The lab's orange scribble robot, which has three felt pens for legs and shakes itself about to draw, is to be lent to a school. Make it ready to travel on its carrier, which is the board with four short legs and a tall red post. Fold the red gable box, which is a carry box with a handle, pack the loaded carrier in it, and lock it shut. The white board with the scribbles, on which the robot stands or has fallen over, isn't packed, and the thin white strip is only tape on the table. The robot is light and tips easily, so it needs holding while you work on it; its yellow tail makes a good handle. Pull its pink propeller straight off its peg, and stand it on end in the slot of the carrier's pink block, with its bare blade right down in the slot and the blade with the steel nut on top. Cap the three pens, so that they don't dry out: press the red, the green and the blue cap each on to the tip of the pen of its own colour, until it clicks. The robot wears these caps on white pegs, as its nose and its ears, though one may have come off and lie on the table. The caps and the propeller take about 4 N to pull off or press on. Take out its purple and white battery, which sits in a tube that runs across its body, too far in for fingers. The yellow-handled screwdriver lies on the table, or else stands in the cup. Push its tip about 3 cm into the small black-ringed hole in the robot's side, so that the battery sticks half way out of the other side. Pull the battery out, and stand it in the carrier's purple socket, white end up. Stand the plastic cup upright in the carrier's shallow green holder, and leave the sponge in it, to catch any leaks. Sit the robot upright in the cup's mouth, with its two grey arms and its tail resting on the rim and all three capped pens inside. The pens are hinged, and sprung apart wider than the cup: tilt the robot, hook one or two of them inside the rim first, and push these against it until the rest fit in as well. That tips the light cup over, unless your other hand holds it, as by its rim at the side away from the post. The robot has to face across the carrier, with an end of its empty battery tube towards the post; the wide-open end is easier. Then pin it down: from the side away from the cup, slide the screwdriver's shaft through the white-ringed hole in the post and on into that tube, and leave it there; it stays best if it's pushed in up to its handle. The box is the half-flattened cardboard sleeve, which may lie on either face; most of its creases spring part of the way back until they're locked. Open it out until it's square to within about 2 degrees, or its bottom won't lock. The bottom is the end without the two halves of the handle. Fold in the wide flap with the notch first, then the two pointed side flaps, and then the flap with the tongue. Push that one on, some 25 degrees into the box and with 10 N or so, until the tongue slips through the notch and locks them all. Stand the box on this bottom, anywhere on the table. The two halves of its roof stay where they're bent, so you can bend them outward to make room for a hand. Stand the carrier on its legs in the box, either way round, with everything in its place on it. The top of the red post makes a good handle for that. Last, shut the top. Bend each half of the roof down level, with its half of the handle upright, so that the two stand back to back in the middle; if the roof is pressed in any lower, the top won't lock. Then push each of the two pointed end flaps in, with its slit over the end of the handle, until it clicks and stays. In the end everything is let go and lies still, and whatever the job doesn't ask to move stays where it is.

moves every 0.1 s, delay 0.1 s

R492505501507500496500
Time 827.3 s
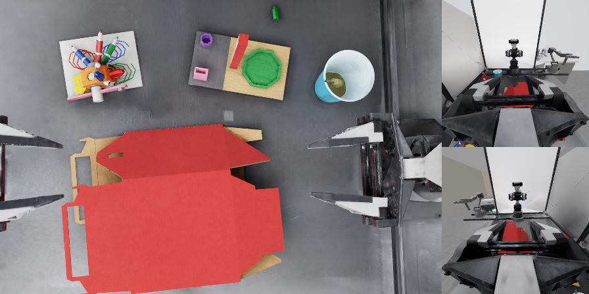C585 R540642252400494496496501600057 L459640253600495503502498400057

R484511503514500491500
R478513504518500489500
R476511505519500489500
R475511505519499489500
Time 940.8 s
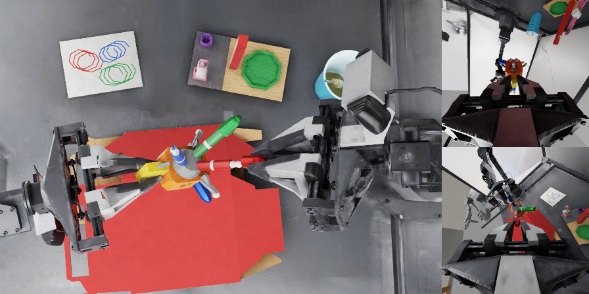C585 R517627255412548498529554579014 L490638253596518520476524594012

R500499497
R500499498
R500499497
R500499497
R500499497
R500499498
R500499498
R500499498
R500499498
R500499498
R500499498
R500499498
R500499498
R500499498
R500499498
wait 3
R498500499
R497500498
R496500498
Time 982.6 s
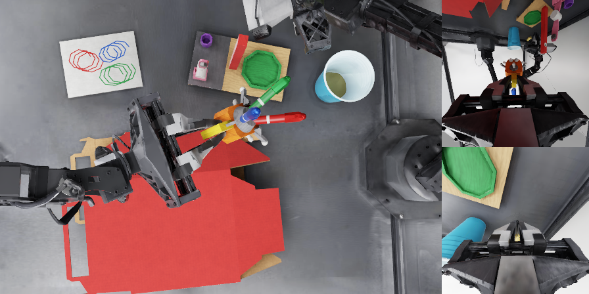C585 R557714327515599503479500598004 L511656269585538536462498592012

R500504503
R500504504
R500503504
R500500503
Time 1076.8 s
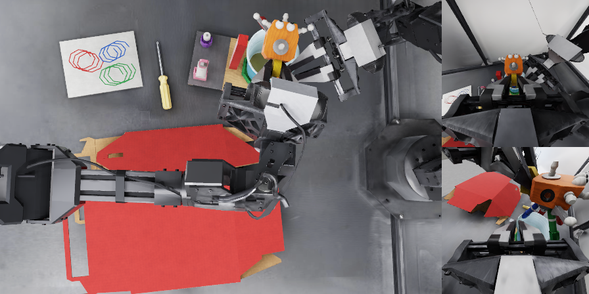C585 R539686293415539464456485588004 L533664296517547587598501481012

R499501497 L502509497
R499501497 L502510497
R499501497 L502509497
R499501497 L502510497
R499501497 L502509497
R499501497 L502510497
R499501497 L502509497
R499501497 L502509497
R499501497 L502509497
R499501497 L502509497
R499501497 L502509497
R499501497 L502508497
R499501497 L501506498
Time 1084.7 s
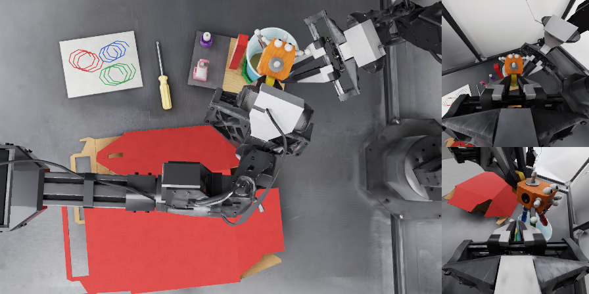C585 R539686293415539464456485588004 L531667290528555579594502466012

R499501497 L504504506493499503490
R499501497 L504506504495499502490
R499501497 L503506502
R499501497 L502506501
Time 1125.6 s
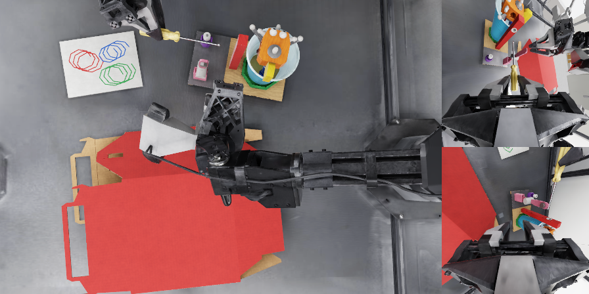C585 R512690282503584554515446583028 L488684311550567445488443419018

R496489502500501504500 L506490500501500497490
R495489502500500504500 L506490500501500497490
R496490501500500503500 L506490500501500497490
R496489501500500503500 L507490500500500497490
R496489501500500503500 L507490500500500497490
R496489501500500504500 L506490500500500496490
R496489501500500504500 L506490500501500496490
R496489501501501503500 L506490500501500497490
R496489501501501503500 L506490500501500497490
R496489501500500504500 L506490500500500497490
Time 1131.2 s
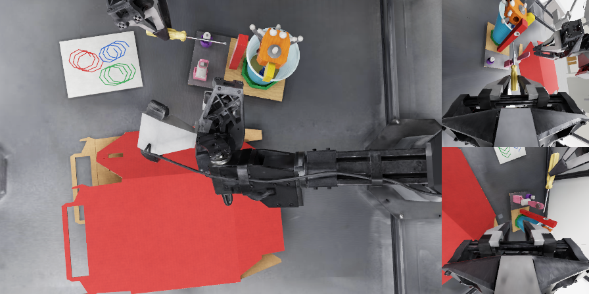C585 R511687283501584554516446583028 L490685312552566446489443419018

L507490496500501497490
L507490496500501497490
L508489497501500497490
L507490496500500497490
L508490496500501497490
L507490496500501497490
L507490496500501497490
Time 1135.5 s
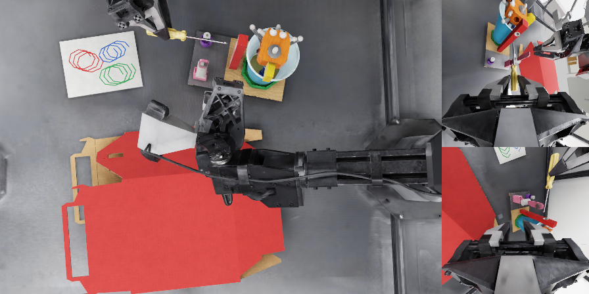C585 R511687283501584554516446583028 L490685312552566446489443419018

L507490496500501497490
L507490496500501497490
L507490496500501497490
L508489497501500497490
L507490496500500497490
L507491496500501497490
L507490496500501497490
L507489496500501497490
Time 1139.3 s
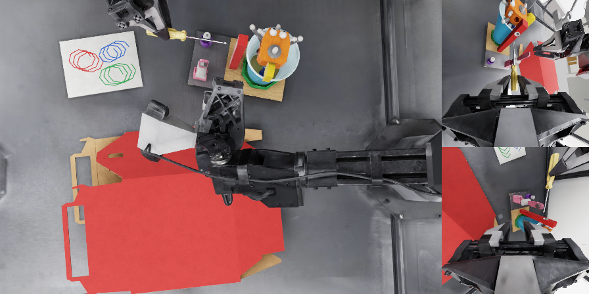C585 R511687283501584554517446583028 L490685312552566446489443419018

L507490496500501497490
L507490496500501497490
L507490496500501497490
L507490496500500497490
L507490496500500497490
L508490497500500497490
L508490496500501497490
L507490496500501497490
L507490496500501497490
L508490497501500497490
L508490497501500497490
L508490497500500497490
L507490496500501497490
L507490495500501497490
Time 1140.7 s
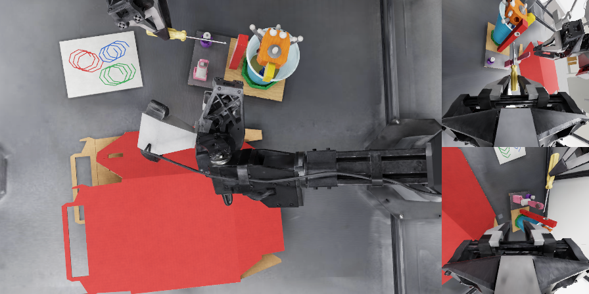C585 R511687283501584554517446583028 L490685312552566446489443419018

L507490496500501497490
L508489496500501497490
L507490496500501497490
L508490497501500497490
L508490497501500497490
L507490496500500497490
L507490495500501497490
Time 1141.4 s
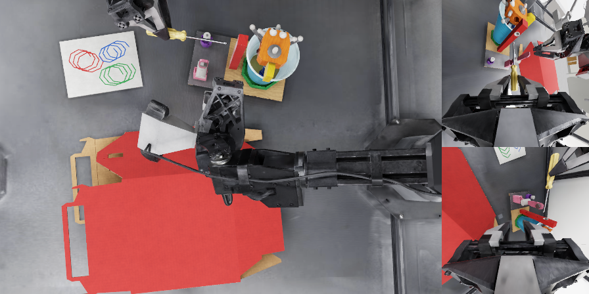C585 R511687283501584554517446583028 L490685312552566447489443419018

L507490496500501497490
L507490496500501497490
L507490496500501497490
L507490496500501497490
L507490496500501497490
L507490496500500497490
L508490497501500497490
L508489497501500497490
L507490496500501497490
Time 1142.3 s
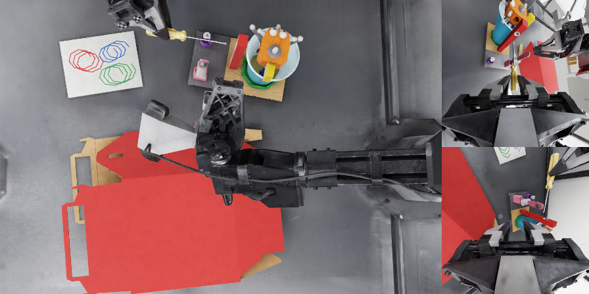C585 R511687283501584554517446583028 L490685312552566447489443419018

L507490495500501497490
L507490496500501497490
L507490496500501497490
L507490496500501497490
L507490496500500497490
L507490496500500497490
L510487495500500496490
L512484494500501495490
L514483494500501494490
L515481493500501494490
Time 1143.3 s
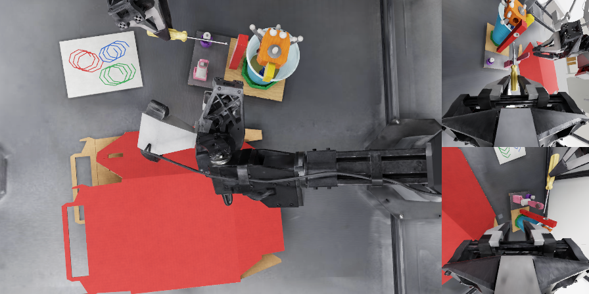C585 R511687283501584554517446583028 L491684312553566446489443419018

L513483494500501494490
L510485495500501495490
L509486496501501496490
L508487497501500496490
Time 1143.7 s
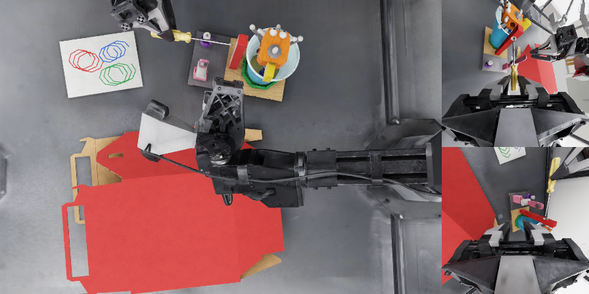C585 R511687283501584554517446583028 L493683311554564446487442419018

L508487497501500496490
L508488497501501496490
L508488496500501496490
L508487496501501496490
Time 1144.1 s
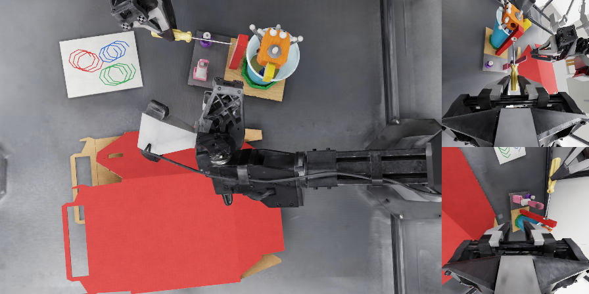C585 R511687283501584554517446583028 L493683311554564446487443419018

L508488497501501496490
L508488497501501497490
L508488497501501496490
L507488496500501497490
L507488496500501497490
L507488496501501496490
L508489497501500496490
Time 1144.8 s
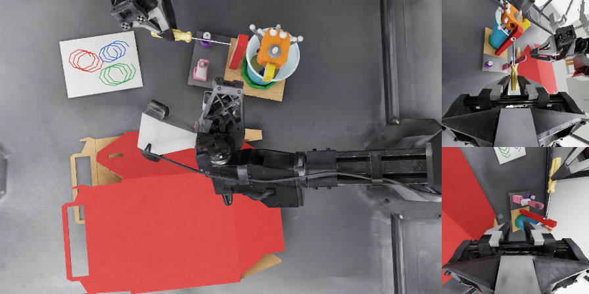C585 R511687283501584554517446583028 L493682311554564446487442419018

L508489497501500496490
L507489496500501497490
L507489495500501497490
L507488495500501497490
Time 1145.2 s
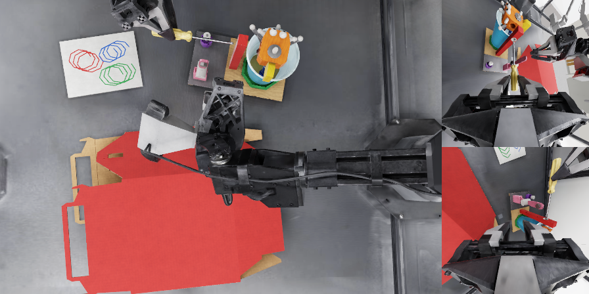C585 R511687283501584554517446583028 L493683311554564446487443419018

L507489496500501497490
L507489496500500497490
L507489496500500497490
L508489497501500497490
L507489496500500497490
L507489496500501497490
L507489496500501497490
L507489496500501497490
L507489496501500497490
L507489496501500497490
L510489496500501497490
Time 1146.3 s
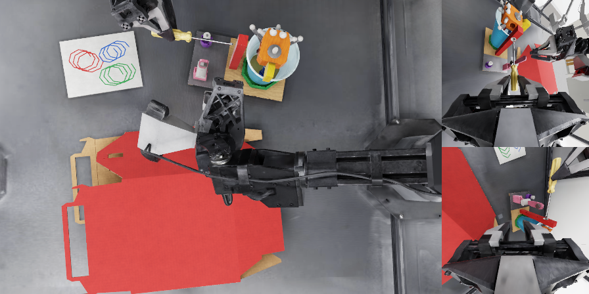C585 R511687283501584554517446583028 L493683311554564446487443419018

L511488494500501497490
L513488494
L514488494
L515489495501501498490
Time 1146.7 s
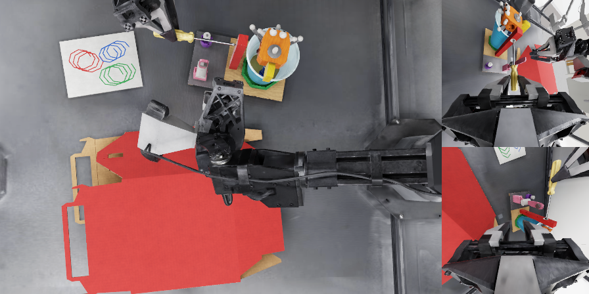C585 R511687283501584554517446583028 L494682310554564446487443419018

L514489495
L515490495
L516489495500501497490
L514489496500501497490
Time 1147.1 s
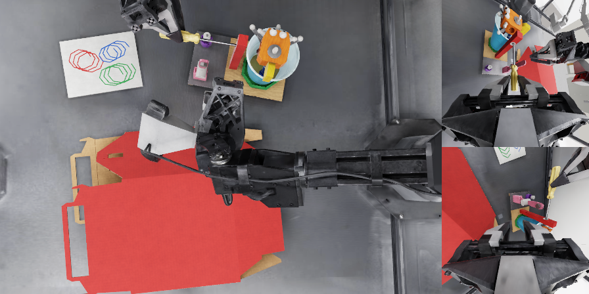C585 R511687283501584554517446583028 L497682310553565446487443419018

L513489495500501497490
L514489495500501497490
L513489495500501497490
L514488495500501497490
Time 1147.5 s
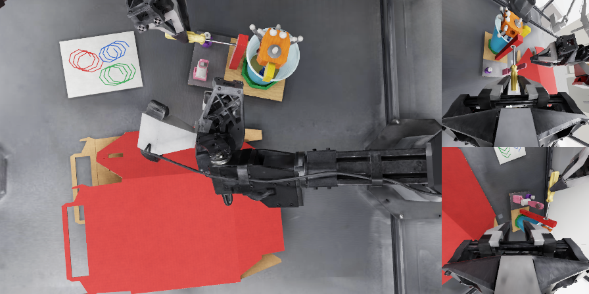C585 R511687283501584554517446583028 L499682310553565445487443419018

L515488494500501497490
L514488494501500497490
L514489494501500497490
L515488495501501496490
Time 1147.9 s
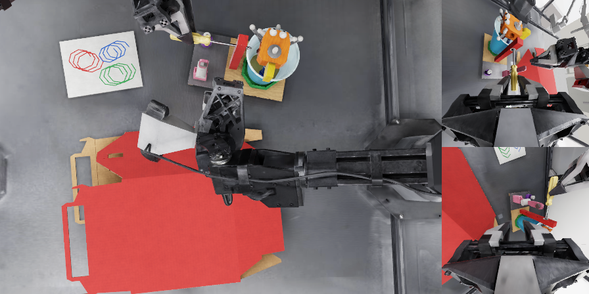C585 R511687283501584554517446583028 L501682309553565445487443419018

L514489495500501497490
L511488495500501497490
L509488496500500497490
L508488496500500496490
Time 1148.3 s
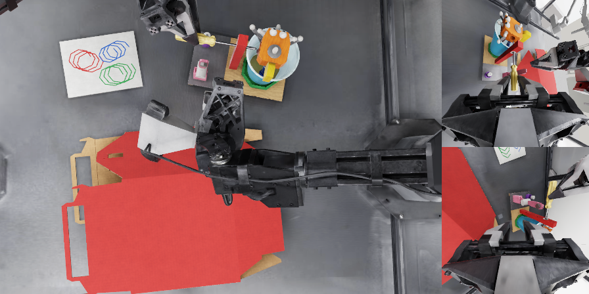C585 R511687283501584554517446583028 L503682309553565445487443419018

L508488496500500496490
L507488495500501497490
L507488495500501497490
L507489496501501496490
L507489496501500497490
L507489496500501497490
L507488495500501497490
L507489495500500497490
L507488496500500497490
L507488495500500496490
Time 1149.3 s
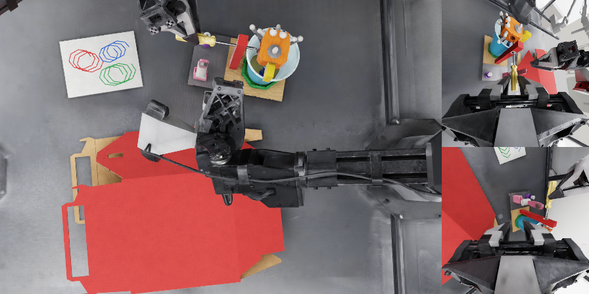C585 R511687283501584554517446583028 L503682309553565445487443419018

L507488495500501496490
L507488495500501496490
L506488495501501497490
L506488495500501497490
L507488495500501497490
L507488495500501497490
L507488496501501496490
L507489496501500497490
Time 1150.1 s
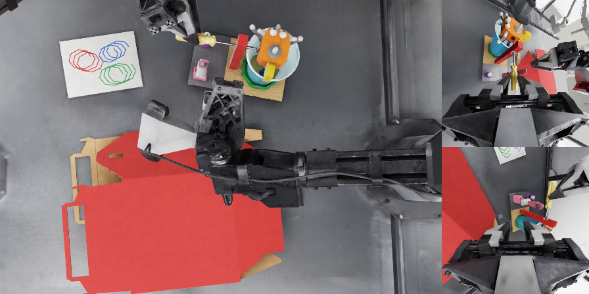C585 R511687283501584554517446583028 L503682309553565445487443419018

L507488496501500496490
L507488495500501496490
L506488494500501497490
L506488495500501497490
L509488494500501497490
L513488494500501497490
L514488493500501497490
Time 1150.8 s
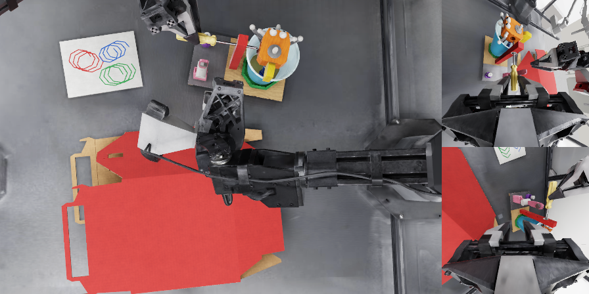C585 R511687283501584554517446583028 L504682309553565446487443419018

L515488493501501496490
L515488494501501496490
L514488495501501497490
L514488494500501497490
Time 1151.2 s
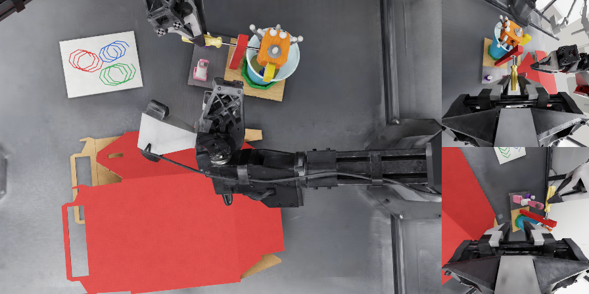C585 R511687283501584554517446583028 L506682309553565445487443419018

L515488494500501497490
L514488494500501497490
L514488493500501496490
L514488493500500496490
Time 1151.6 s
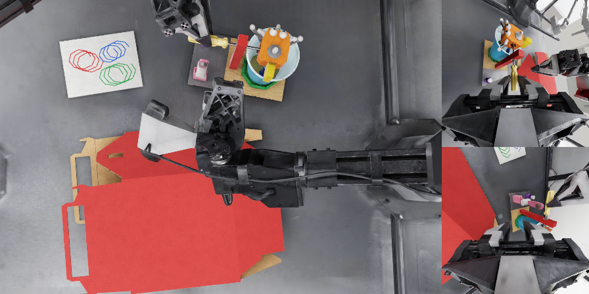C585 R511687283501584554517446583028 L508682308553565445487443419018

L514488494500500497490
L515487493500501497490
L514487493501501496490
L512487494501501496490
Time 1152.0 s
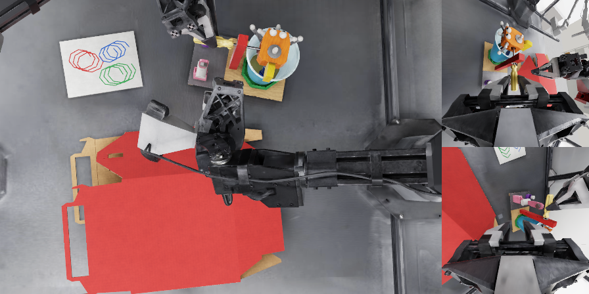C585 R511687283501584554517446583028 L511682308553565445487442419018

L511487494500501496490
L509488495500501497490
L508487495500500497490
L507487495500500497490
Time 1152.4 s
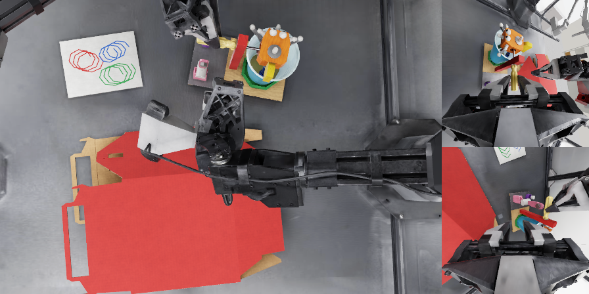C585 R511687283501584554517446583028 L512683308553565445487443419018

L507487495500500497490
L507487495500501497490
L507487495501501496490
L507487495501500496490
L507487494501501496490
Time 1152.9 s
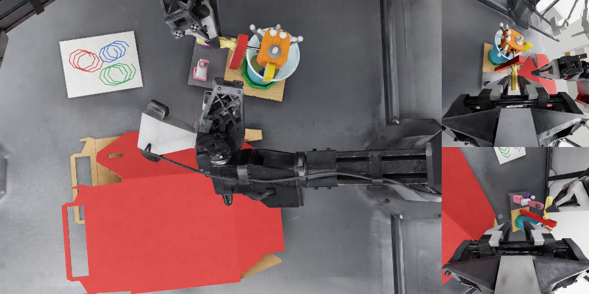C585 R511687283501584554517446583028 L512682308552565445487442419018

L500500500500500500490
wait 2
L501498499
L501497499500500499504
L501497499
L501496499500500499514
L501495499500500500505
L502493498500500499512
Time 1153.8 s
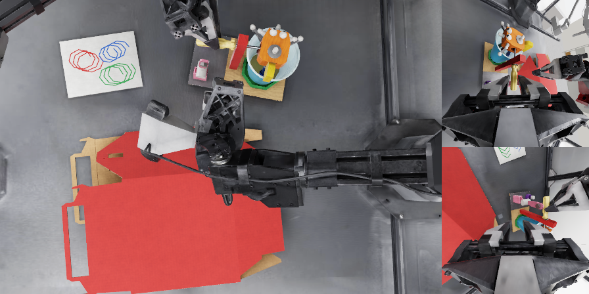C585 R511687283501584554517446583028 L512683308552566445487443419024

L503490498500500498508
L504489498500500498506
L504489498
L498480504
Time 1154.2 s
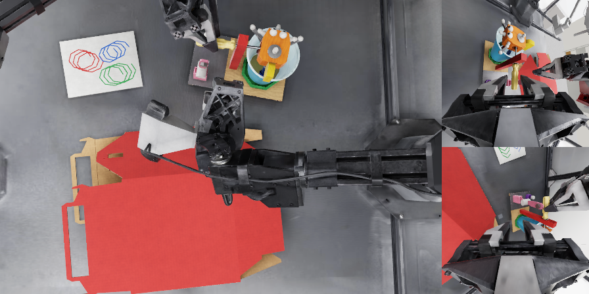C585 R511687283501584554517446583028 L511684308551566445488442419033

L493470511500500497500
R500501499 L489462515501500497500
R500500497499500501500 L488458517503499497500
R499501490494498504500 L489455504509499500500
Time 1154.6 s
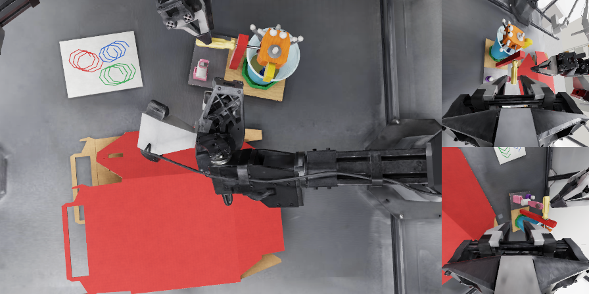C585 R511687283501584554517446583028 L507680311549567444489441420033

R499501483489497506500 L491449492514499502500
R499501476486495508500 L493444479518500503500
R500502473485494509500 L494446470519501505500
R500502479489496507500 L497456473515501503500
